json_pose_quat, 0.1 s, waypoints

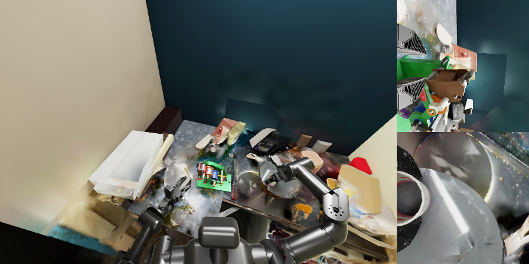R 460 -449 136, 24 8 -97, 33 -94 0, 61. L 455 148 184, 82 -56 -14, -55 -83 6, 34. Camera -75 76 1192, 70 -1 -71, -2 -100 0
{"right": {"position": [0.460, -0.449, 0.136], "rotation": [0.019, -0.978, -0.166, -0.125], "gripper": 0.061}, "left": {"position": [0.455, 0.148, 0.184], "rotation": [0.210, 0.729, -0.201, 0.619], "gripper": 0.034}}

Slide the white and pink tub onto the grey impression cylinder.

{"right": {"position": [0.461, -0.449, 0.188], "rotation": [0.019, -0.978, -0.165, -0.128], "gripper": 0.020}, "left": {"position": [0.454, 0.148, 0.184], "rotation": [0.210, 0.729, -0.201, 0.620]}}
